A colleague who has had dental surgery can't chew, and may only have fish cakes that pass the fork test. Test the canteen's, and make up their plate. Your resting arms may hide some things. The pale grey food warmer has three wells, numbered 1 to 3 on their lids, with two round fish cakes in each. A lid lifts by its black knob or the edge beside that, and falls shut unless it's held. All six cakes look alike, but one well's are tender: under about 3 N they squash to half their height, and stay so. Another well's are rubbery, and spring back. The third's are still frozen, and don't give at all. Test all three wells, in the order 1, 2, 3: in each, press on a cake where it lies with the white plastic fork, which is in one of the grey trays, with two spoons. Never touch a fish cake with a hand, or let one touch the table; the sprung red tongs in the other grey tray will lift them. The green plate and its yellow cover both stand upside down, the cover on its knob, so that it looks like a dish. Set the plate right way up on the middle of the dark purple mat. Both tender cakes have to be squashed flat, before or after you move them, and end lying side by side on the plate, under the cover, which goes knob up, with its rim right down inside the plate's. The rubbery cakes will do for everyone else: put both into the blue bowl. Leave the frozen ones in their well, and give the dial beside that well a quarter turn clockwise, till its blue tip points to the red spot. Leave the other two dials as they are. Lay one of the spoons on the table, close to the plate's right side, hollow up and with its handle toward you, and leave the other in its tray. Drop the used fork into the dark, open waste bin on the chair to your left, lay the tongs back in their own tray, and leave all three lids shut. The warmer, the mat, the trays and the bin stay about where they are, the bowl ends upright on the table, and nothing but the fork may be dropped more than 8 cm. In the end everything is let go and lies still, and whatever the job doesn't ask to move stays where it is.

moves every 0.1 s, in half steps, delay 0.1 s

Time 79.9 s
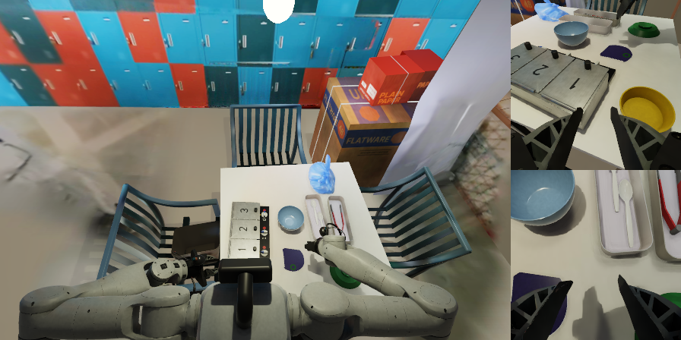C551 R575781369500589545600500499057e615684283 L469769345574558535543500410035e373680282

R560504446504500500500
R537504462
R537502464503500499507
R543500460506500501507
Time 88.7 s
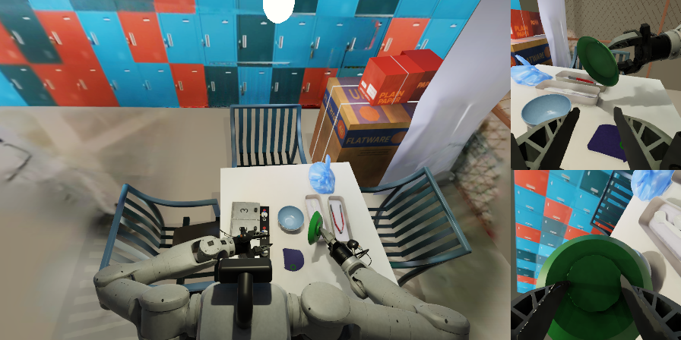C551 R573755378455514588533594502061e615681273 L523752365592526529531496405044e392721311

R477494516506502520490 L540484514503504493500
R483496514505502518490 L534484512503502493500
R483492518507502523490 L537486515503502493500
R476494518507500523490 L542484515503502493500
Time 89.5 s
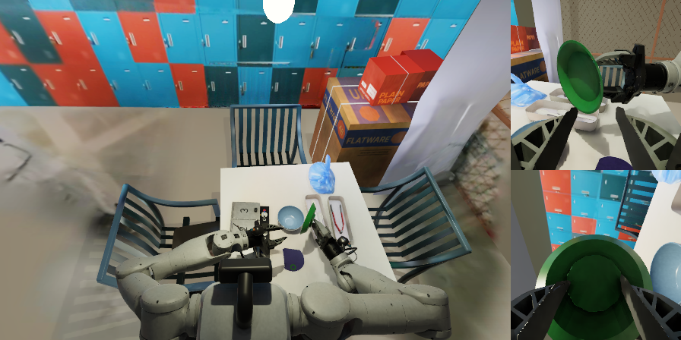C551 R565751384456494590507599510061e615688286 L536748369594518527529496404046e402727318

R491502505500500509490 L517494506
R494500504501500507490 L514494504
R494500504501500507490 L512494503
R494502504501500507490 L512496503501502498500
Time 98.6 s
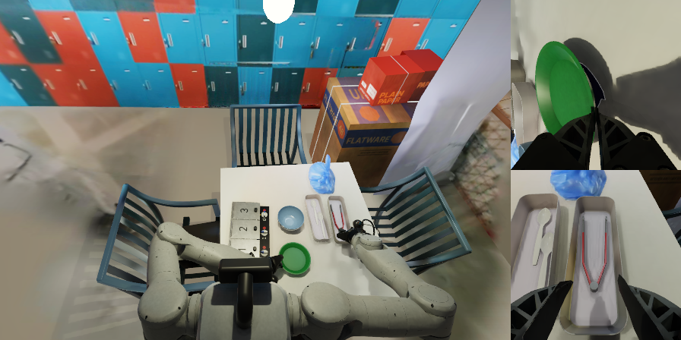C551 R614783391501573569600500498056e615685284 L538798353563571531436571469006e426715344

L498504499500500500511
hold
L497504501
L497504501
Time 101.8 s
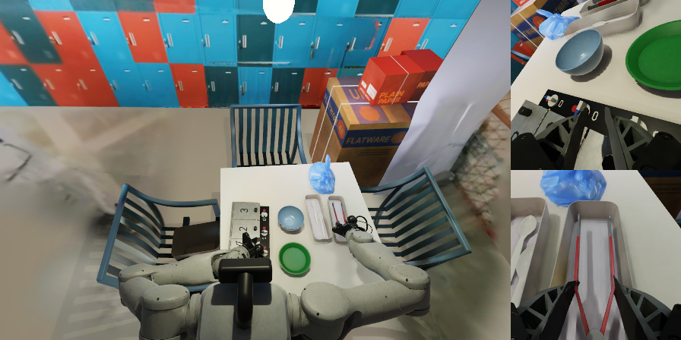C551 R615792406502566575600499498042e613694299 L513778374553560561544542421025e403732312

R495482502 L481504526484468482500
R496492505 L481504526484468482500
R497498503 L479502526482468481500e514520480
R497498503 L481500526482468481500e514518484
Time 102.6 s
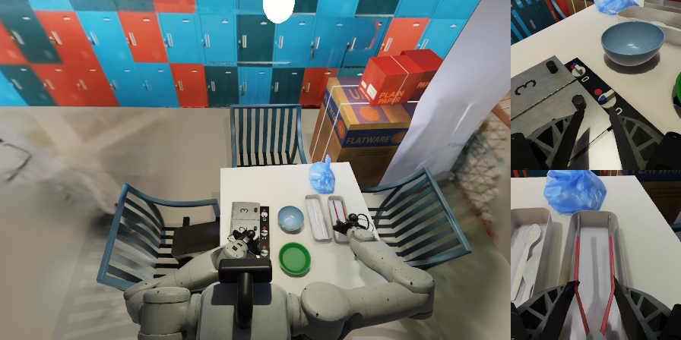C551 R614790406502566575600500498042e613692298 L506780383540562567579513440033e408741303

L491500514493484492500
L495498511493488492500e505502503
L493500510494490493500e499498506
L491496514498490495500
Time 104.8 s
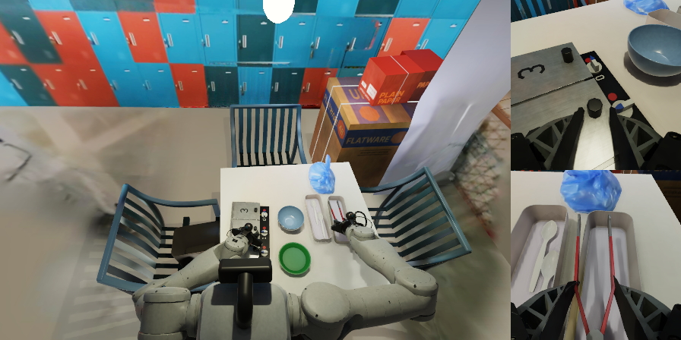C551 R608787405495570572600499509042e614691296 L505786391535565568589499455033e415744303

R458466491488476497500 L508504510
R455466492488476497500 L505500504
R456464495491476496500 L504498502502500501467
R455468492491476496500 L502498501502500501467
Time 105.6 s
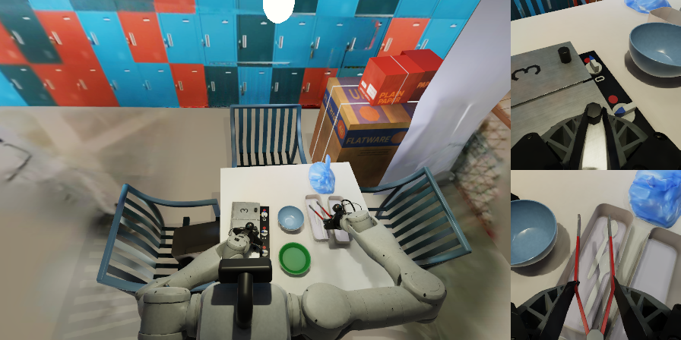C551 R589776400477582553589497545042e614687295 L506787393535565568589500455017e416744305

R450478494490474493500 L501492503501500494490
R450478494493474492500 L499484502500500485490
R452480493493474492500 L497470503499500473490
R450482494493474492500 L495462502501500465490
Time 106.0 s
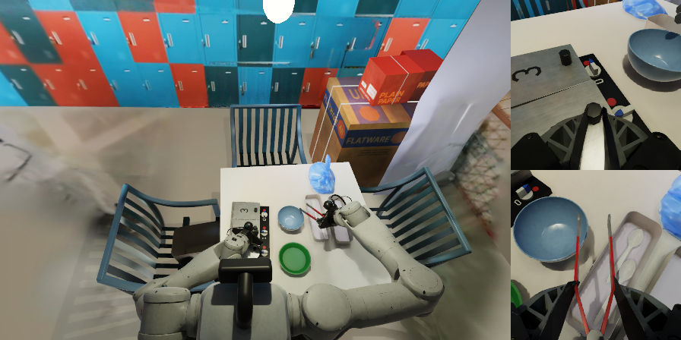C551 R579772398473587542579496561042e614687298 L505785393539562568589493455017e414744303

R452484495493476492500 L490460502500500462490
R448486493491474491500 L488460503500500462490
R450486494492474490500 L483460503500500462490
R452488495493474490500 L481460502500500462490
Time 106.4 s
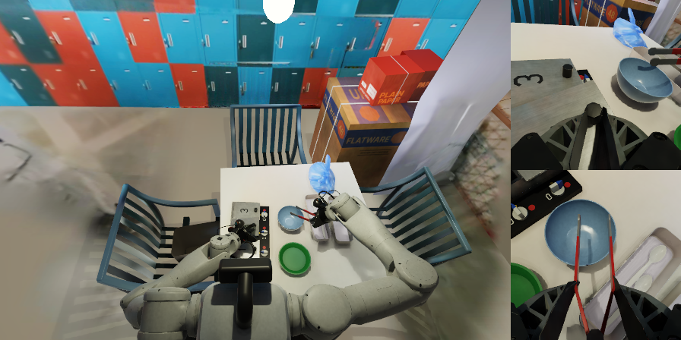C551 R568769397472591529564495577042e612686305 L503777393556549567583467455017e406741298

R452492493493474490500 L479462503500498462490
R453494492494474489500 L477464502500498462490
R451494492494474489500 L474466503500500462490
R451494492494474489500 L472468503500500462490
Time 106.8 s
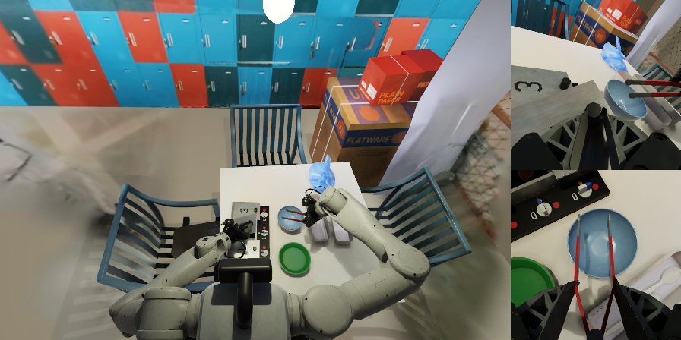C551 R558767395475595520548494588042e609685313 L499770393567533567571445455017e401738292

R452496493494474489500 L470470504500498462490
R453496492492474488500 L470472504500498462490
R453496492492476488500 L468476503500498462490
R455496497494476489500 L465478504500498462490
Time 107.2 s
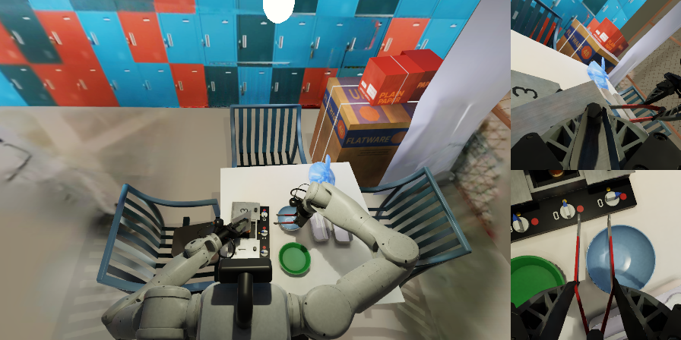C551 R549766393479597512532495595042e604683321 L494765393573516567556430456017e398737288

R453498496494474489500 L463480503500500462490e498498490
R449498496494474489500 L463482503499500464490e501500494
R440500496494476489500 L463486503500498467490
R433502497496478489500 L465488504500498467490
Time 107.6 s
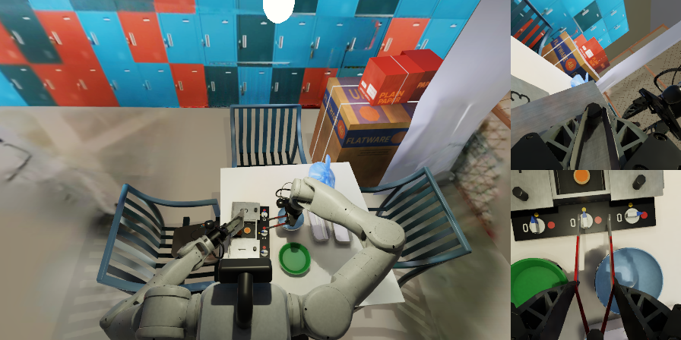C551 R536765392487599503511498599042e596680331 L486761393574495567533416457017e399737286

R454502499497486492500e465502532 L476494504499498478490
R457506502497492497500e469508530 L485496504500500485490
R452512504498496499500 L488496503501500487490
R447512500499494497500 L489498504501500489490
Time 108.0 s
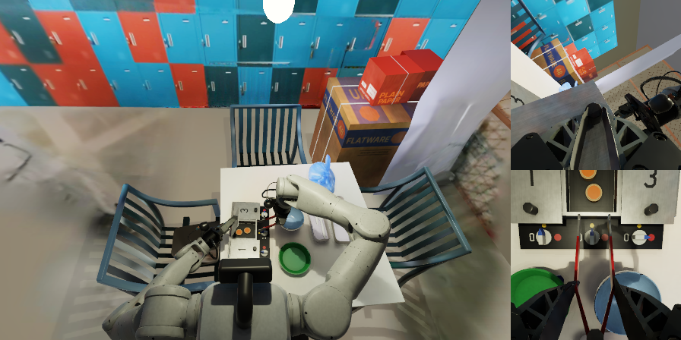C551 R525766392490600501503499600042e589680339 L482760394573484567521412457017e400739285

R473508501 L494498504
R477506502
R478508505
R473508501
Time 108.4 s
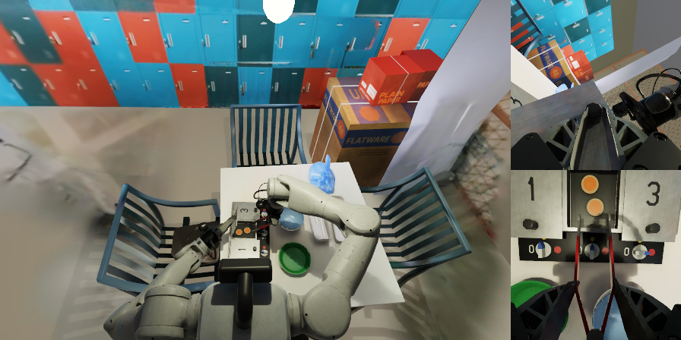C551 R519767392491600501501499600042e584680342 L481759394573483567519412457017e401739285

R481508502
R484506501
R488506501
R488504501e488490508
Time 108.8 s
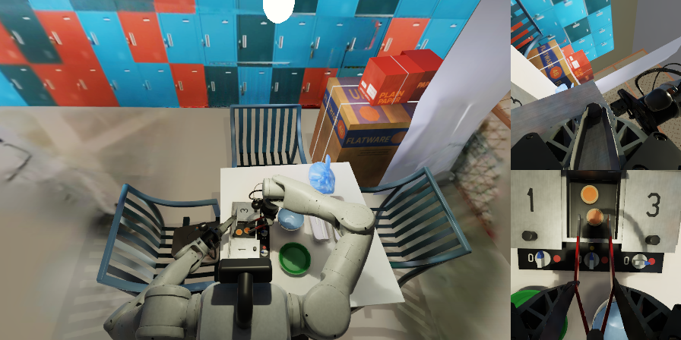C551 R516768393491600501501499600042e581681344 L481759394573483567519412457017e401739285

R491504500e486486507
R494502504
R494504504
R495504502
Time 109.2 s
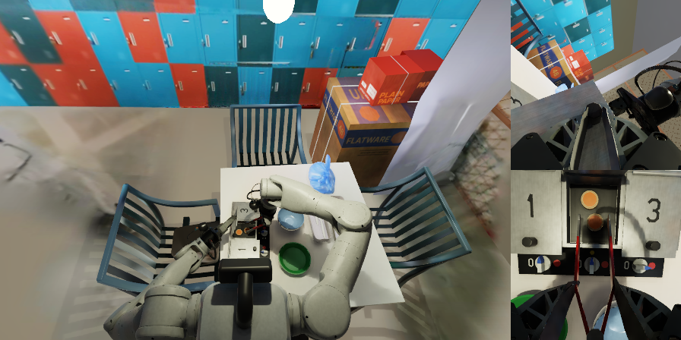C551 R513769393491600501501499600042e579680345 L481759394573483567519412457017e401739285

R498504499
hold
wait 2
R500512500
R502522501
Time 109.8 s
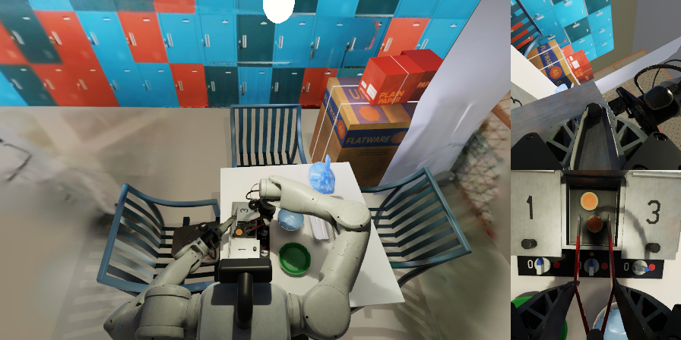C551 R513769393491600501501499600042e578680345 L481759394573483567519412457017e401739285

R502532501
R502538501
R503534499
R503528499
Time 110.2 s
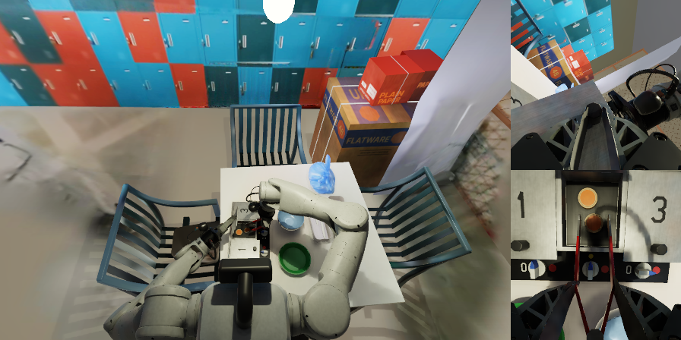C551 R513776393491600501502499600042e578683346 L481759394573483567519412457017e401739285

R504514502e494496504
R504506500e495492502
R503498503500500500490
R502500501
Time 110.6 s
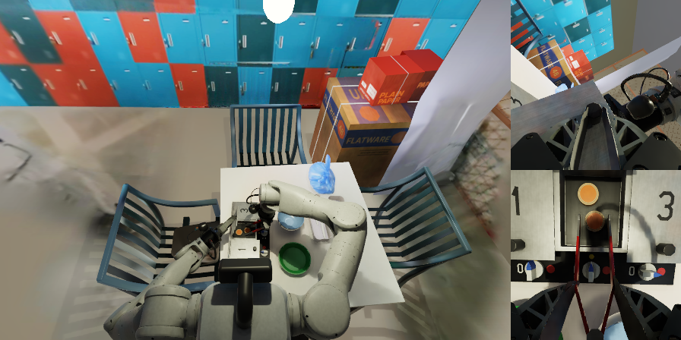C551 R513778393491600501501500600040e577683346 L481759394573483567518412457017e401739285

R502500501500500500482
R502500501500500500483
R502500501500500500484
R502500501500500500484
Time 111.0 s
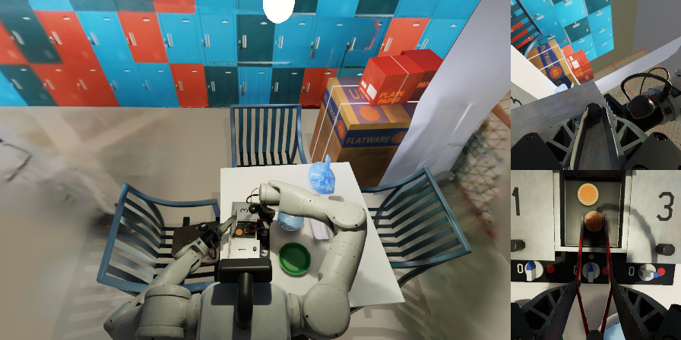C551 R513778393491600500501500600038e577683346 L481759394573483566518412457017e401739285

hold
R504492500
R506482501
R509464500
R509452500
R508458502
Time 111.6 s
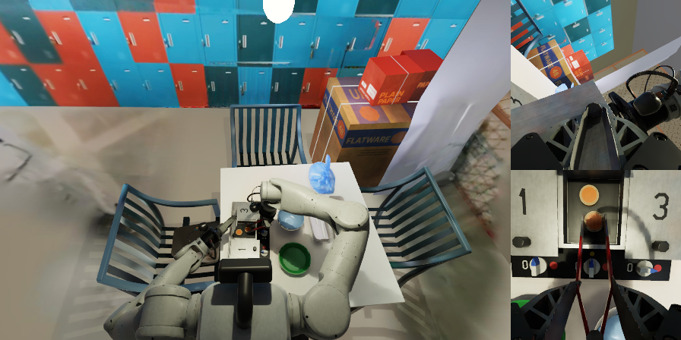C551 R515771393491600500501500600038e578680345 L481759394573483566518412457017e401739285

R506470501
R504486500
R503494499e497486501
Re496490500
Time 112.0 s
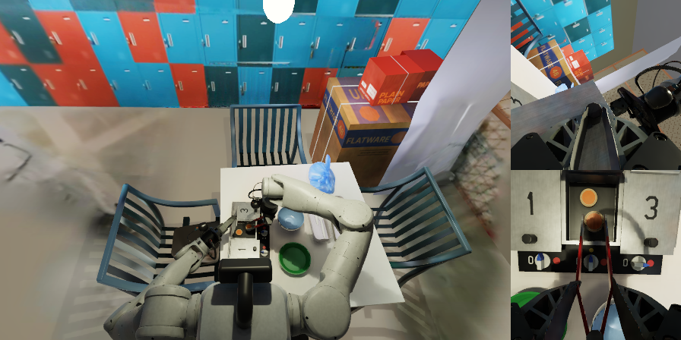C551 R515768393491600500502500600038e580677345 L481759394573483566518412457017e401739285

hold
hold
hold
R512498499
R525496498
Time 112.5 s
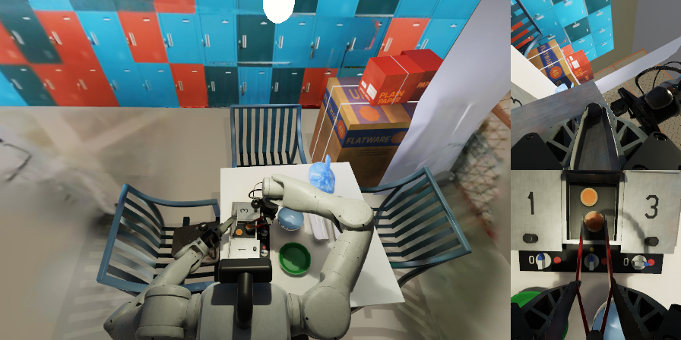C551 R516768393491600500501500600038e580676344 L481759394573483566518412457017e401739285

R551492495
R568490492
R563490492
R558496480
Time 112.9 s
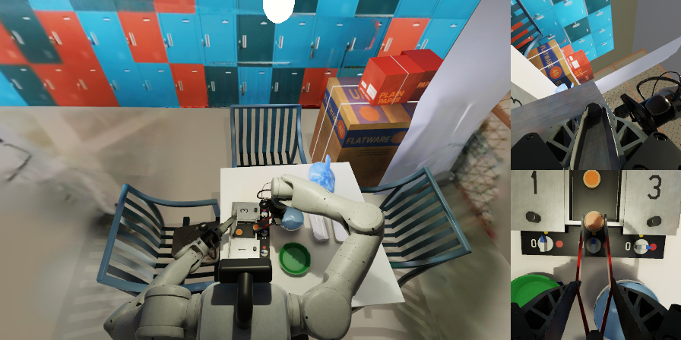C551 R527766391491600500502500600038e587674339 L481759394573483566518412457017e401739285

R560500471
R564504466
R559508459
R554512450
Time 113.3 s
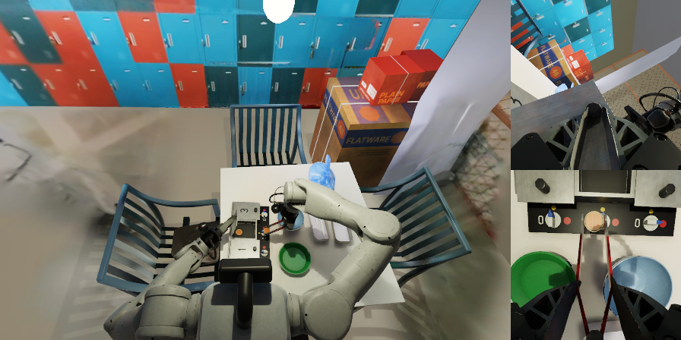C551 R539767385491600501501500600038e596674330 L481759394573483566518412457017e401739285

R550514448
R550512448
R550512448
R549514448
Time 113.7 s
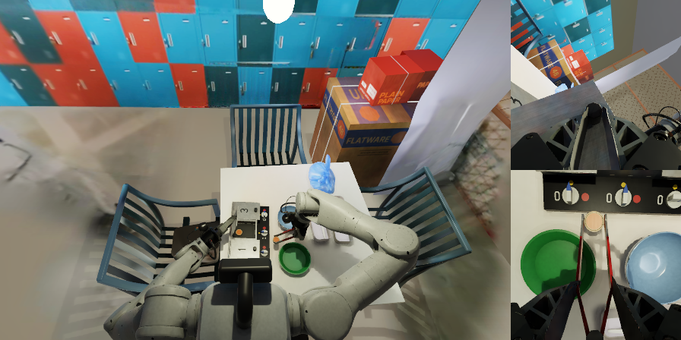C551 R550769375491600501501499600038e605675319 L481759394573483566518412457017e401739285

R549514448
R546514449
R541512455
R529508467
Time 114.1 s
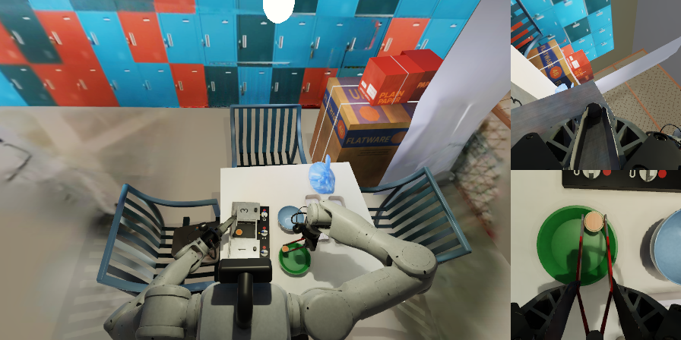C551 R559772365491600501501500600038e611677307 L481759394573483566518412457017e401739285

R520512476
R515518483
R514520484
R511518485
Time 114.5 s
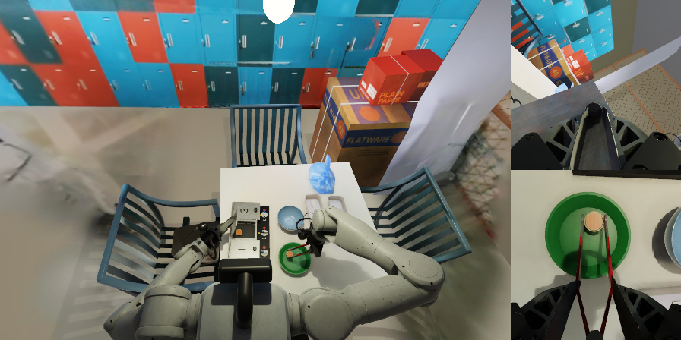C551 R563775361491600501501499600038e613679302 L481759394573483566518412457017e401739285

R510514489
R506510492
R504510495
R502512496
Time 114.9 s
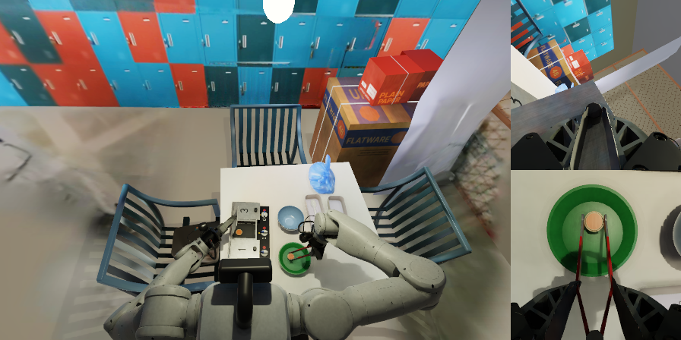C551 R564777360491600501501499600038e613680300 L481759394573483566518412457017e401739285

R501512498
R503512499
R503512499
R501508498498500499509
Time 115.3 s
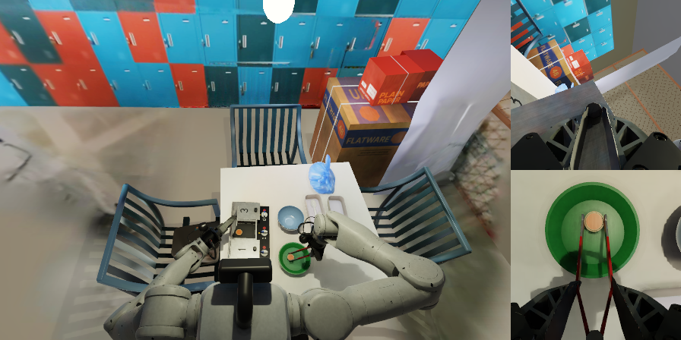C551 R564779360491600501501499600038e613680301 L481759394573483566518412457017e401739285

R501504498
hold
hold
hold
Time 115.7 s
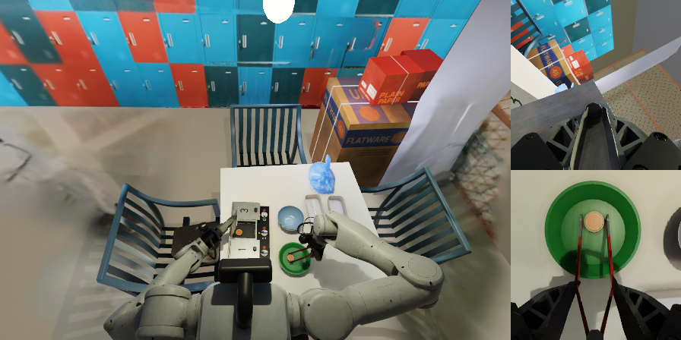C551 R564779360491600500501500600040e613680301 L481759394573483566518412457017e401739285

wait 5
R500488500
R500474500
R484452521
R466440539
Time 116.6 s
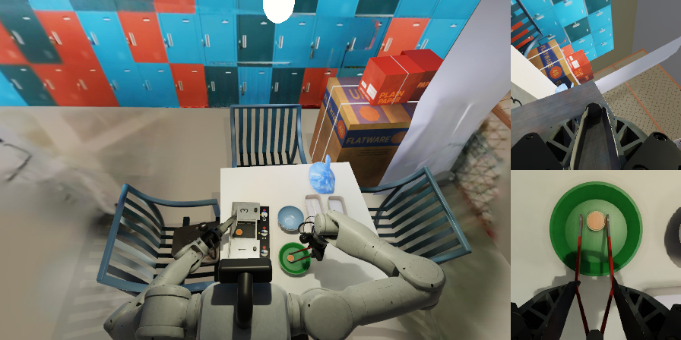C551 R564777359491600499502501600040e613680302 L481759394573483566518412457017e401739285

R453454553
R452476557
R451488554
R451490554
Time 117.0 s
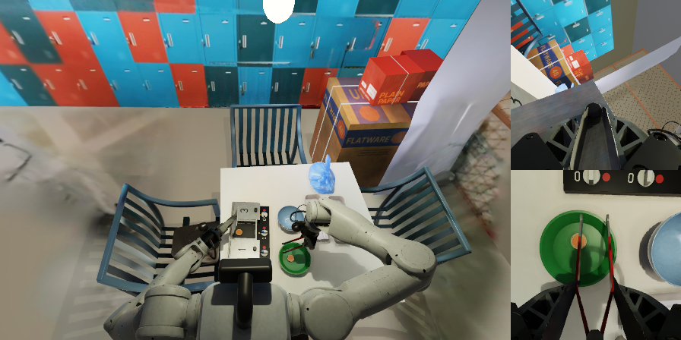C551 R554769370491600499501501600040e608675314 L481759394573483566518412457017e401739285

R450490556
R451488554
R449488553
R447490553
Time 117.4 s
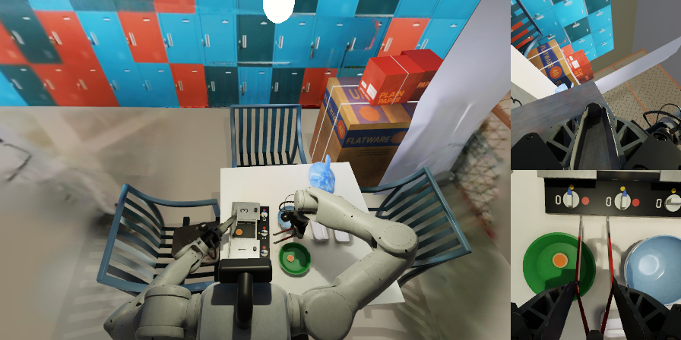C551 R545767379491600499501501600040e601673325 L481759394573483566518412457017e401739285

R445492552
R439496542
R434500533501500503500
R432502528e460516539
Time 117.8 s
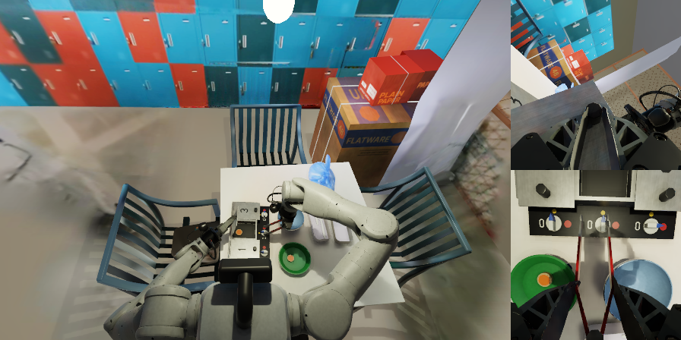C551 R531766388491600500501501600040e591674336 L481759394573483566518412457017e401739285

R432506519501500503500
R426510508
R431510501500500504500
R455506501
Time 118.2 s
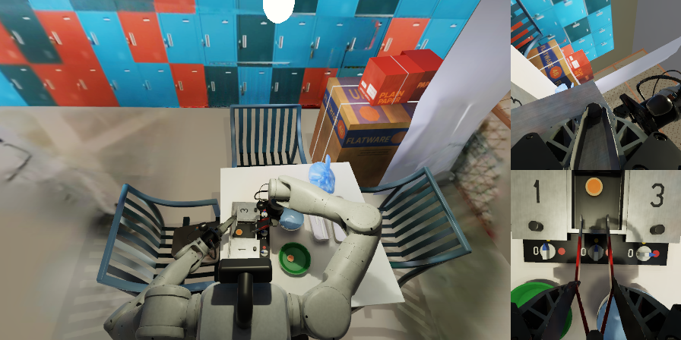C551 R517768391489599500502500600040e583677342 L481759394573483566518412457017e401739285

R466506502
R464506501
R463504498501498503500
R471504500
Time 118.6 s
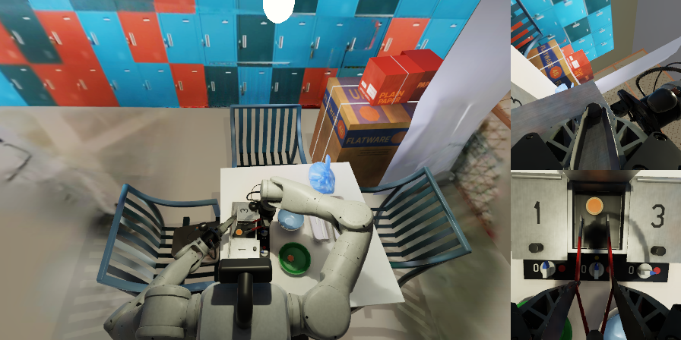C551 R511769390488599500501500600040e579678345 L481759394573483566518412457017e401739285

R477504502e483490508
R479502501e483486508
R489498504
R489500504
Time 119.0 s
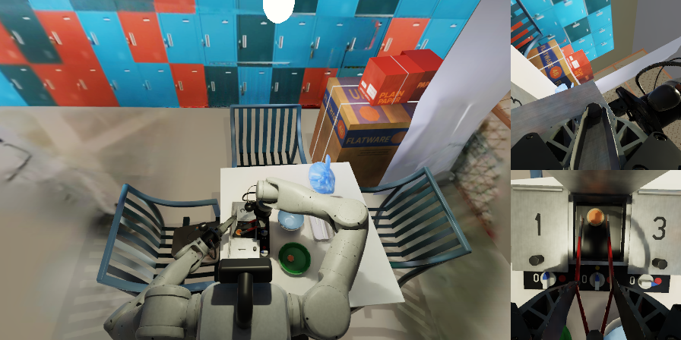C551 R507770390487599500501501600040e576678346 L481759394573483566518412457017e401739285

R488500503
R487500500501500503500
R487500500
R491500500e489482504
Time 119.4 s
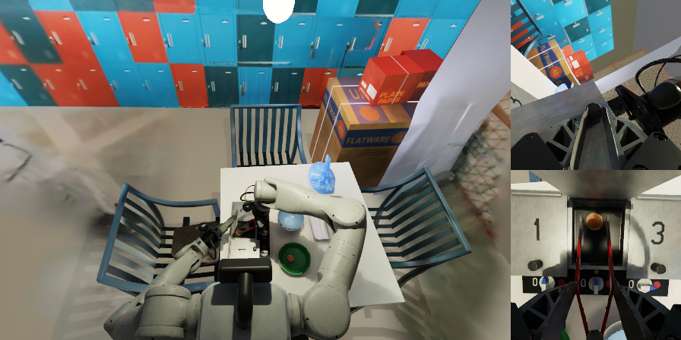C551 R505770391486599500501500600040e575678347 L481759394573483566518412457017e401739285

R494500499e489480504
R502498505
hold
hold
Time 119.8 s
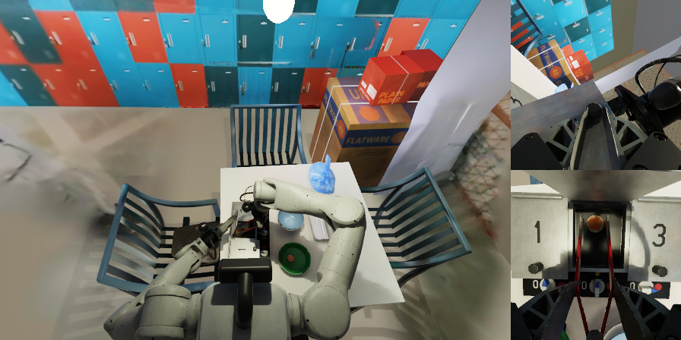C551 R504770390486599500502500600040e574676347 L481759394573483566518412457017e401739285

R497498503
R497498503
R499498502
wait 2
R499508502
R500518500
R501532498
R501538498
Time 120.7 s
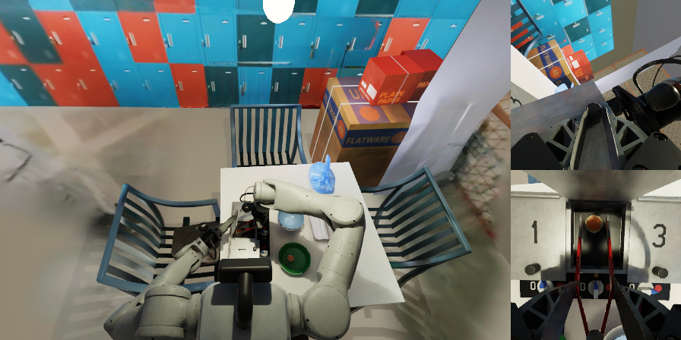C551 R504773391486599500502500600040e574677348 L481759394573483566518412457017e401739285

R500534500
R500526500e489500506
R500514500e491494505
hold
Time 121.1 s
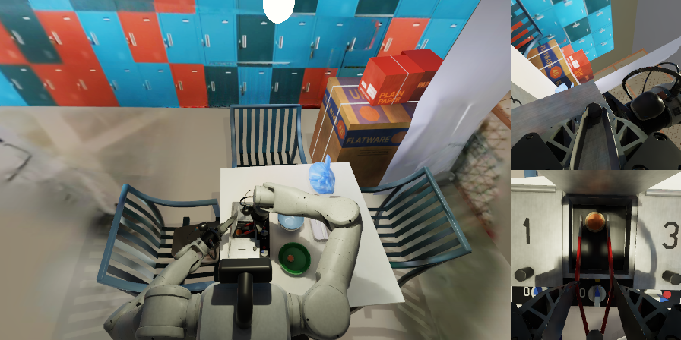C551 R504778390486599500501500600040e572680348 L481759394573483566518412457017e401739285

R499498502500500500490
hold
R499498502500500500483
R500500500500500500484
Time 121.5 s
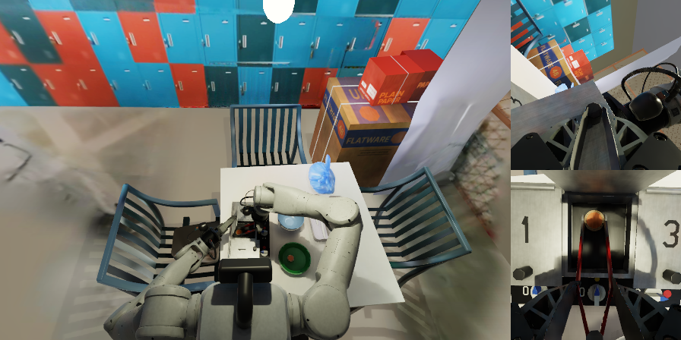C551 R504779390486599500502500600038e572679349 L481759394573483566518412457017e401739285

R500500500500500500484
R498500499500500500484
R500490500
R502482501
R506462501
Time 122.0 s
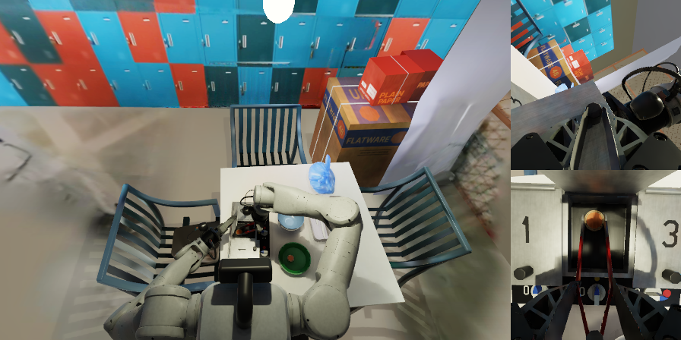C551 R505777391486599500501500600038e573678348 L481759394573483566518412457017e401739285

R510450498
R508456502
R504468500
R503484499e499478497
